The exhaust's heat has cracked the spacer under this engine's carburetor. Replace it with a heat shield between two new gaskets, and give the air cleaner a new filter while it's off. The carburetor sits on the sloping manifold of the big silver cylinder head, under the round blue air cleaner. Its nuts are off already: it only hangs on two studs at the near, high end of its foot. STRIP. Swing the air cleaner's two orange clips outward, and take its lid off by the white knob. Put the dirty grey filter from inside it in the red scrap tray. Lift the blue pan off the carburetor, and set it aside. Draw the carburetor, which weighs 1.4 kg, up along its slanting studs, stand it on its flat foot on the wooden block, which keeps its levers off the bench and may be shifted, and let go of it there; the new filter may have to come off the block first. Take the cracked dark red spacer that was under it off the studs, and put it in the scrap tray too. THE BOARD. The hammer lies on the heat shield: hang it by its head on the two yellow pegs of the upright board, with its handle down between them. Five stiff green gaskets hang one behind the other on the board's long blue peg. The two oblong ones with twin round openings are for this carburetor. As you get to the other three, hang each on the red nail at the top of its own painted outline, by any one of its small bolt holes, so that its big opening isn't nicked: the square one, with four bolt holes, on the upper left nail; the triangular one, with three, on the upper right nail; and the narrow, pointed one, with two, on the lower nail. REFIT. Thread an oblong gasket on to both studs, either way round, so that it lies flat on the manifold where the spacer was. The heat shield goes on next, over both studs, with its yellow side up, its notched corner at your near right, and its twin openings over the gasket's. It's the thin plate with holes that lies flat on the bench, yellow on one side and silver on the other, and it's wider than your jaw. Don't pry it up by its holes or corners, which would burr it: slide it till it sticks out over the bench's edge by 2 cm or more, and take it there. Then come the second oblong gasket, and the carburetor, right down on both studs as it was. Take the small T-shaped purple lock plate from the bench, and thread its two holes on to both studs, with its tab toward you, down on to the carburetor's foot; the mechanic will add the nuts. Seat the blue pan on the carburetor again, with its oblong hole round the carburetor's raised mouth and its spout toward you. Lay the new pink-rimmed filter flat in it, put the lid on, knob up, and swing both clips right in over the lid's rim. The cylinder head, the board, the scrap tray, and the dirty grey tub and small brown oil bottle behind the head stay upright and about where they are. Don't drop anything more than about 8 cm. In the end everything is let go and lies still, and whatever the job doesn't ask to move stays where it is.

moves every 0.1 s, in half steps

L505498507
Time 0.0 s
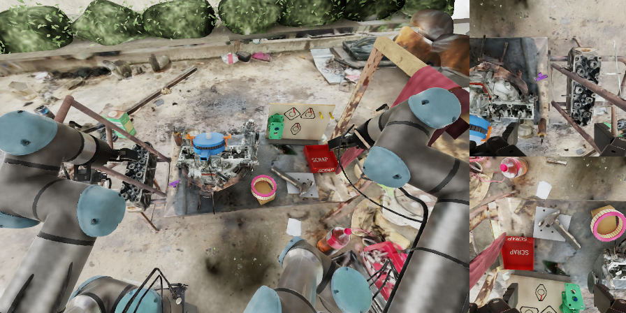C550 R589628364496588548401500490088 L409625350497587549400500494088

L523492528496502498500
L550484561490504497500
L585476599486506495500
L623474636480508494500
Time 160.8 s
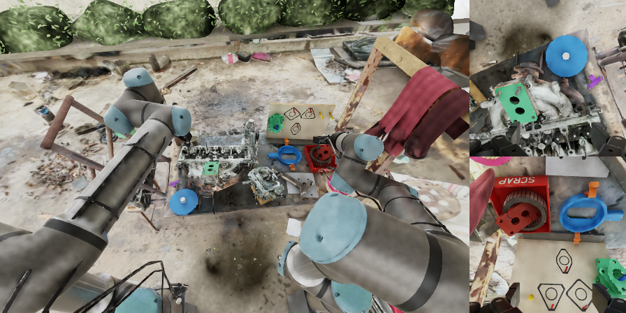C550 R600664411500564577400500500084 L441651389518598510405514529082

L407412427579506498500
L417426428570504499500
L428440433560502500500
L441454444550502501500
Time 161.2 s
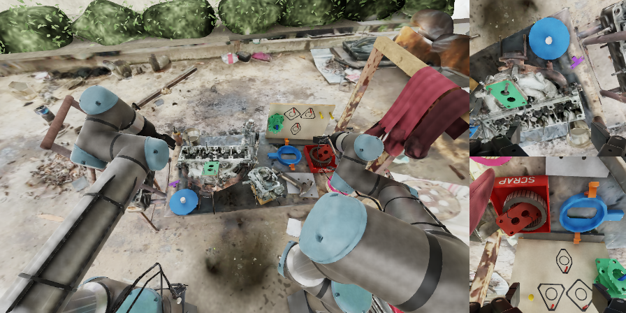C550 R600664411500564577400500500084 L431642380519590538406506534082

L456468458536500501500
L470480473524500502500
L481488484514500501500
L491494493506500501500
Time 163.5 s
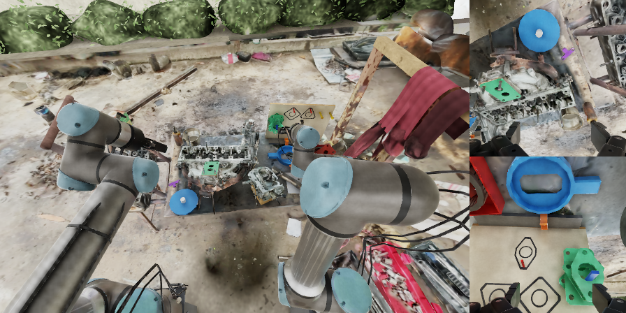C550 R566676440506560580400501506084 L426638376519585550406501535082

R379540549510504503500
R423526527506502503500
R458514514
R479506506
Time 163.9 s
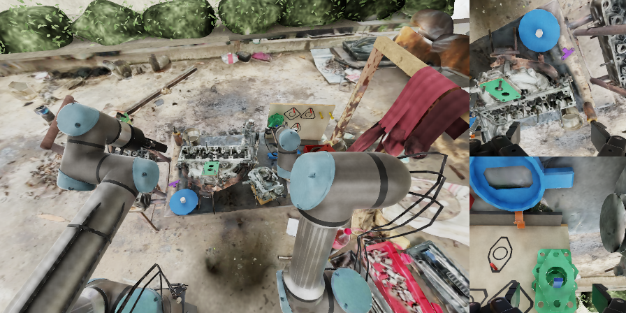C550 R555680444506557582400500508084 L426638376519585550406501535082

R490502503
R496500502
hold
hold
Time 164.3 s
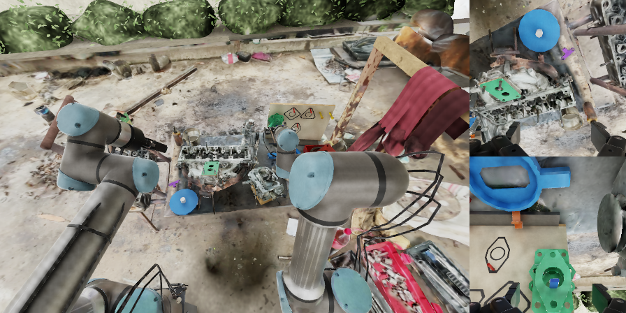C550 R554680445506557582400500508084 L426638376519585550406501535082

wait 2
R501506508
R502512516
R503518526500500500492
R503522534498500500492
R503524534498500500492
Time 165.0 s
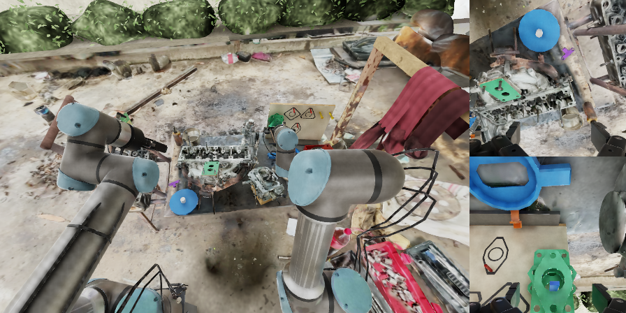C550 R554682447506557582400500508080 L426638376519585550406501535082

R502526538
R504528539
R505526537
R505524535
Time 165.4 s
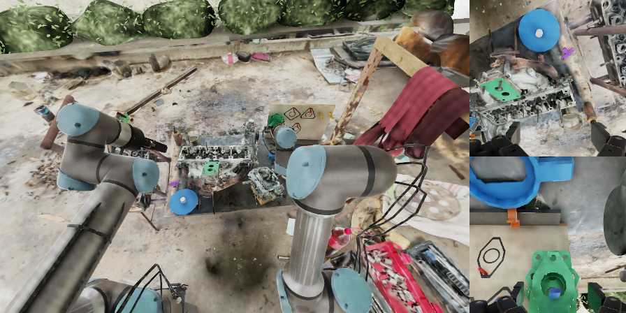C550 R554685452506558581400500508076 L426638376519585550406501535082

R505524533498500502500
R503520528
R502516522
R502512516
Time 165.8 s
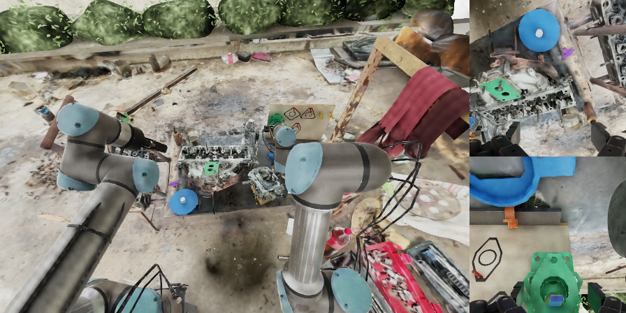C550 R554687455506558581400499507076 L426638376519585550406501535082

R501508510
R501506506
R502504504
R502504502500500500460
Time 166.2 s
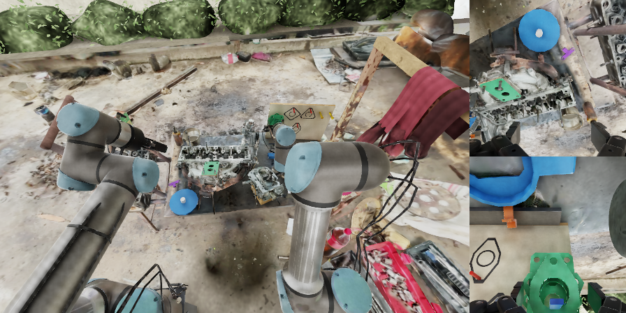C550 R554688456506558581400499508076 L426638376519585550406501535082

R502502500500500500460
R502502500500500500460
hold
R500500500500500500460
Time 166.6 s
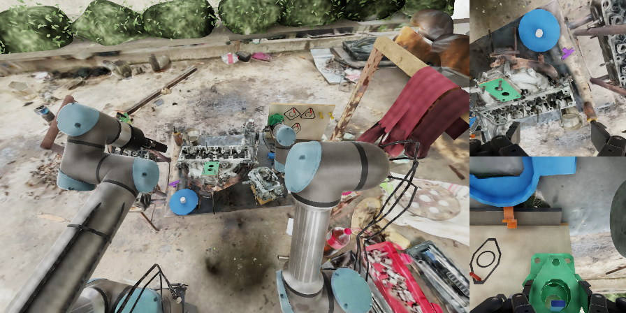C550 R555688456506558581400499508056 L426638376519585550406501535082

R500500500500500500460
R500500498500500500460
R500500498500500500460
R500500498
R500500498
R498500500
R498498500
R499492494
R499488488
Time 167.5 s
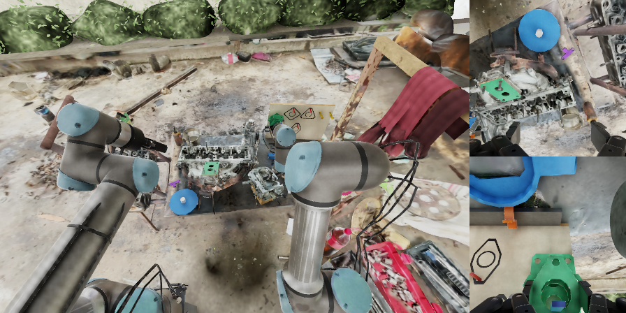C550 R555688456506558581400499508056 L426638376519585550406501535082

R498484478
R497484468
R495486465
R496490461
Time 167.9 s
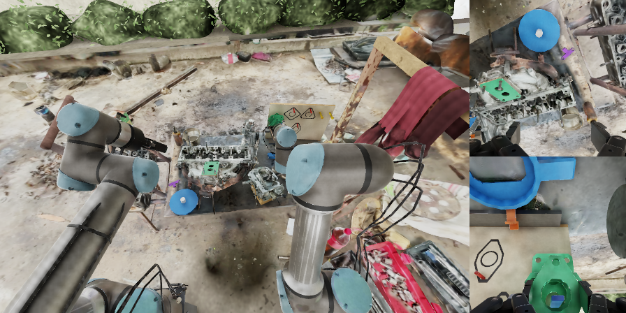C550 R555687453506559581400499508056 L426638376519585550406501535082

R496492457
R496494455
R498496462
R503502464
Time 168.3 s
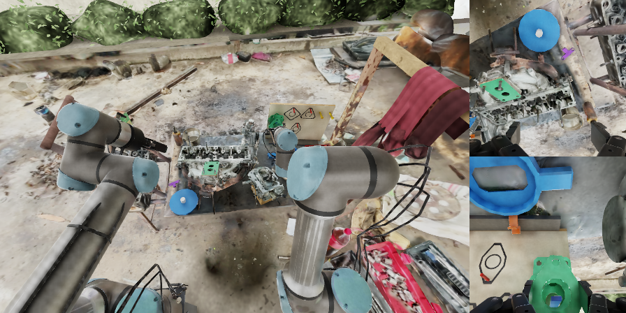C550 R554686448506559581400499508056 L426638376519585550406501535082

R509506465
R511506469
R520510476
R528514483
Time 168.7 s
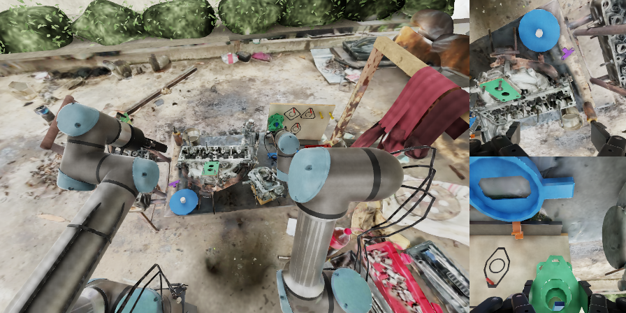C550 R555687444506559581400499508056 L426638376519585550406501535082

R535518487502500498490
R529514491
R533518495
R534522497
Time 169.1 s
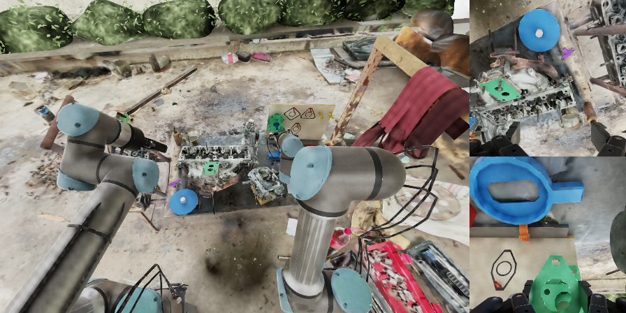C550 R559689443506558581400500508056 L426638376519585550406501535082

R538524498
R534522499
R536522499
R538522500
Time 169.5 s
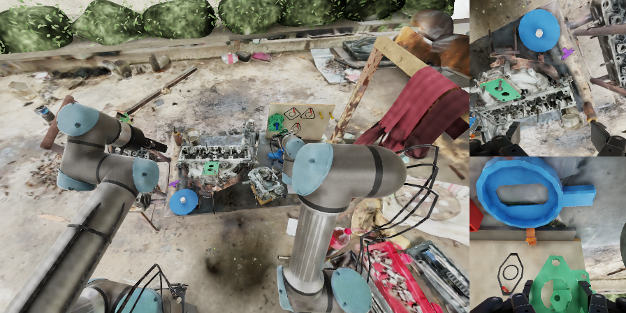C550 R563691442506558581400500508056 L426638376519585550406501535082

R540524500502500500490
R536522501
R536522505
R535524509
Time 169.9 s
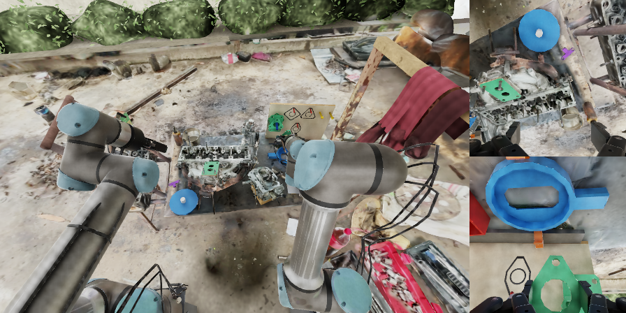C550 R568694443506557582400500508056 L426638376519585550406501535082

R537526512
R531522511
R531522515
R532520521
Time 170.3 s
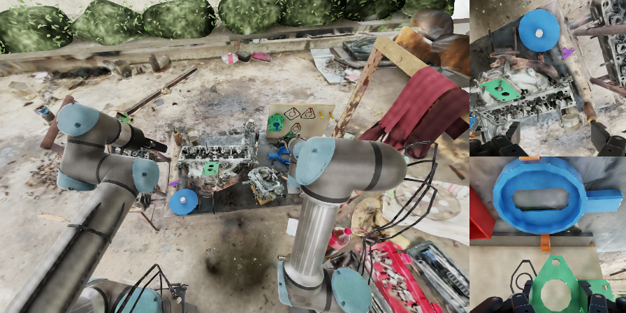C550 R572697444506557582400500508056 L426638376519585550406501535082

R532522525
R530520523
R530520525
R530520525
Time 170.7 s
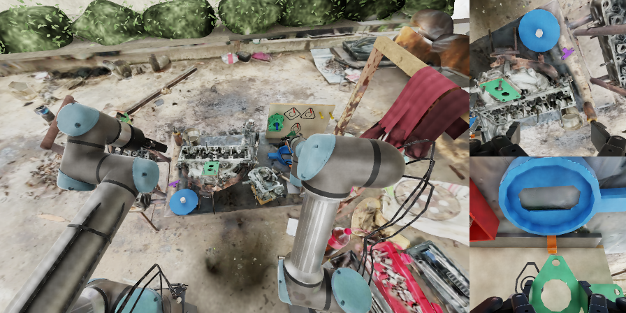C550 R575699446506557582400500508056 L426638376519585550406501535082

R532522527
R530520525
R530520527
R532520527
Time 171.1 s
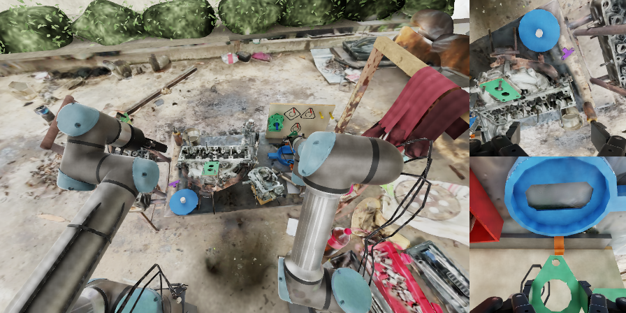C550 R578701449506557582400500508056 L426638376519585550406501535082

R532522527
R530520525
R528520527
R526518527
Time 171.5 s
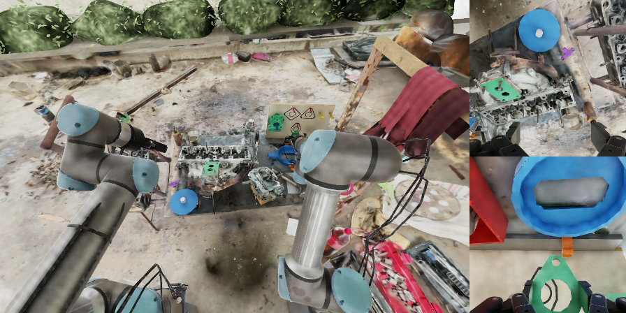C550 R582704452506557582400500508056 L426638376519585550406501535082

R524516526
R522514524
R520514522
R516512522
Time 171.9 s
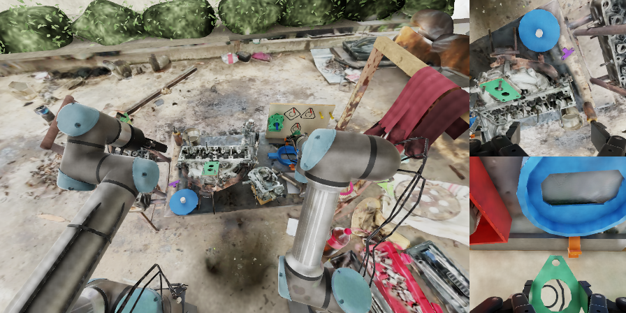C550 R585706455506557582400500508056 L426638376519585550406501535082

R514510521
R510508521
R508506521
R508504519
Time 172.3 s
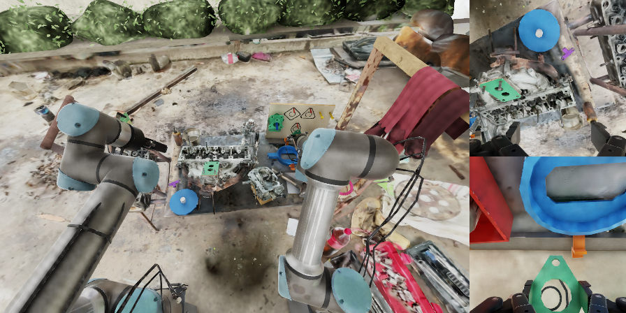C550 R586707457506557582400500508056 L426638376519585550406501535082

R506504519
R506504517
R507504515
R505504513
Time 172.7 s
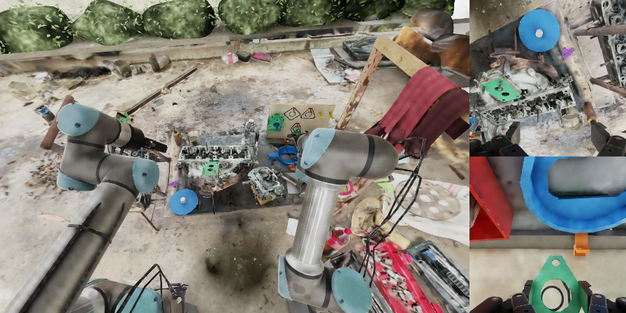C550 R587707459506557582400500508056 L426638376519585550406501535082

R505502513
R503502510
R503502510
R503502510
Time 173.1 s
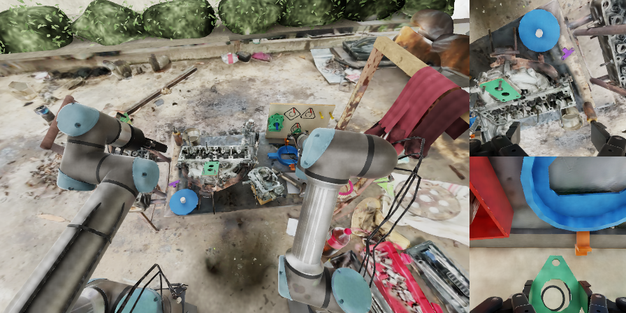C550 R587707460506557582400500508056 L426638376519585550406501535082

R503502510
R501502510
R501502510
R501502510
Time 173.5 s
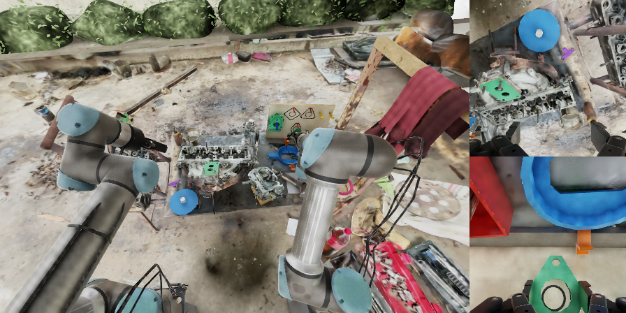C550 R587707461506557582400500508056 L426638376519585550406501535082

R501502510
R501502510
R501502510
R499500510
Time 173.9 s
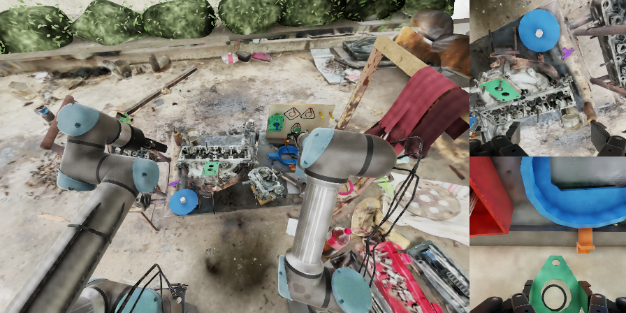C550 R587707462506557582400500508056 L426638376519585550406501535082

R499500508
R499500506
hold
hold
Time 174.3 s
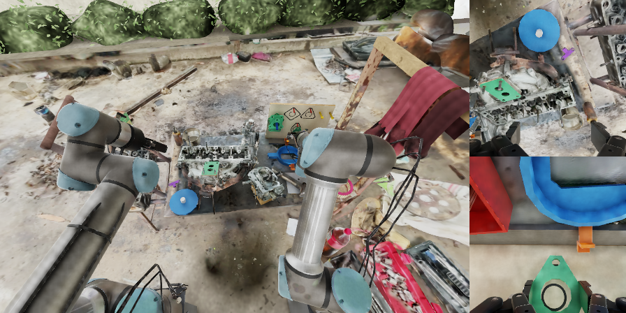C550 R587707463506557582400500508056 L426638376519585550406501535082

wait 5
R500502500498500498490
R500502502496500498490
R500502504494500497490
R502500504492500495490
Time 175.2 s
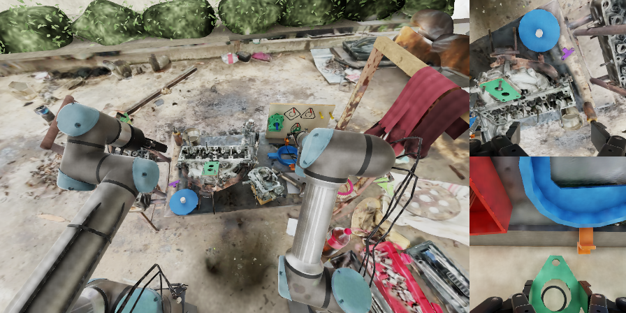C550 R587708463507558581400501508056 L426638376519585550406501535082

R501500506492500495490
R501496506492500495490
R501496506
R502494504
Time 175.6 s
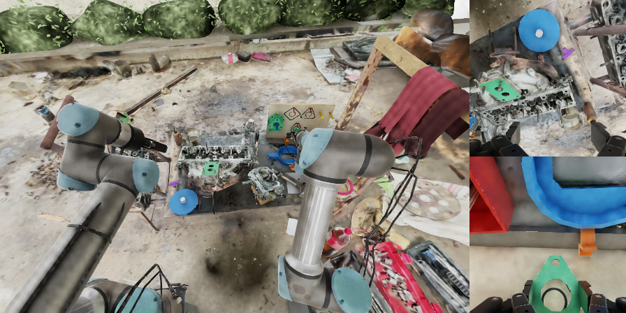C550 R588708464508561579400503508056 L426638376519585550406501535082

R500494502
R500496502
R500496500
R500496500
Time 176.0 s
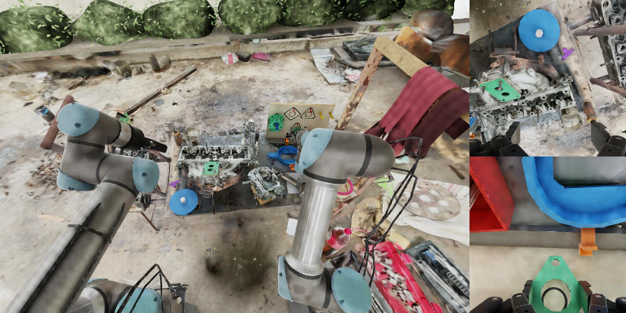C550 R588708464508561579400503508056 L426638376519585550406501535082

hold
hold
hold
hold
hold
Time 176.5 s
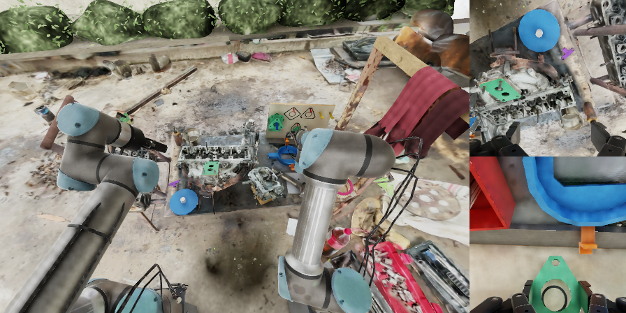C550 R588707464508561579400503508056 L426638376519585550406501535082

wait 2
R500502500
R500500502
R500500504
R502500504
R501500506
R501502508
R501502508
R501504508
R501504508
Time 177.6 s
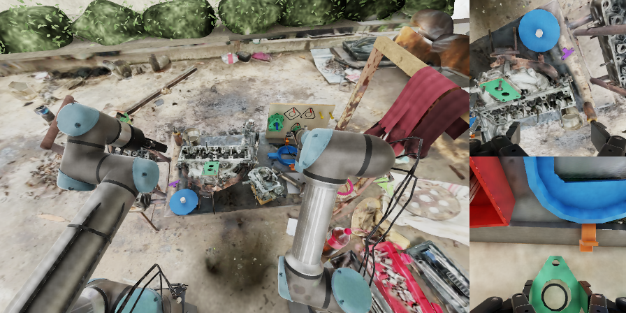C550 R588707465508561579400503508056 L426638376519585550406501535082

R499504508
R499502508
R499502508
R499502508
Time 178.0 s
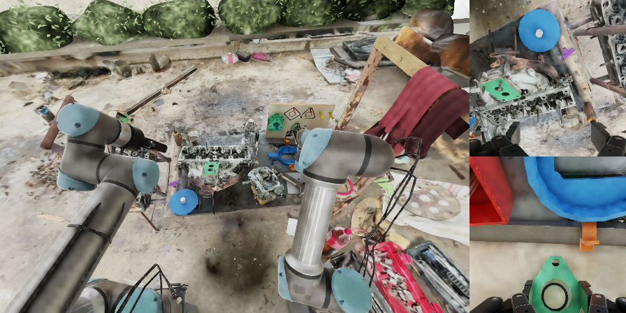C550 R588707466508561579400503508056 L426638376519585550406501535082

R499502508
R499504506
R500504504
R500504502
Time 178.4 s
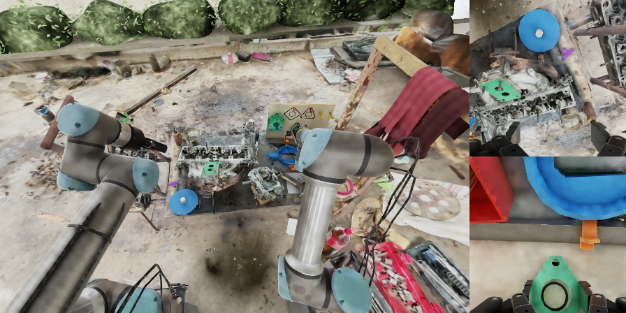C550 R588707466508561579400503508056 L426638376519585550406501535082

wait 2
R500502502
R500502504
R501502506
R501500506
R501500508
R501500508
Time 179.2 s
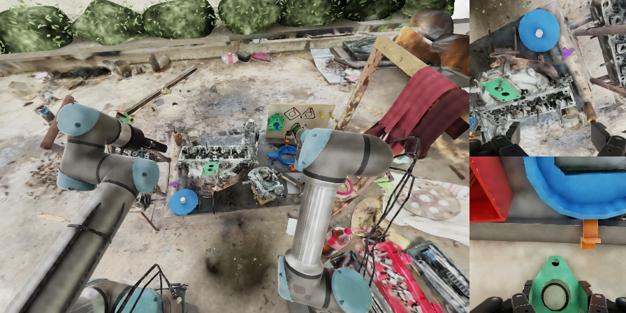C550 R588708467508561579400503508056 L426638376519585550406501535082

R501500508
R501500506
R501500506
R501500506
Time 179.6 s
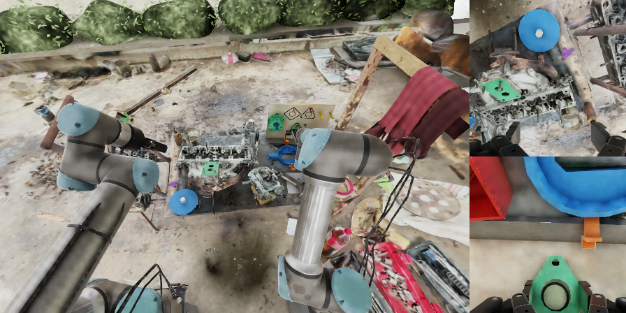C550 R588708468508561579400503508056 L426638376519585550406501535082

R500500504
hold
hold
hold
hold
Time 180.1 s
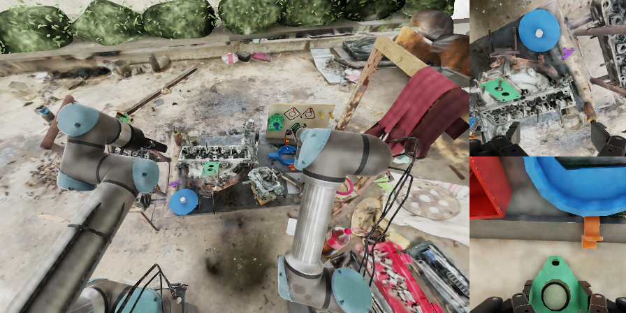C550 R588708469508561579400503508056 L426638376519585550406501535082

R500500500500500500514
R500500500500500500509
R500500500500500500509
R500500500500500500509
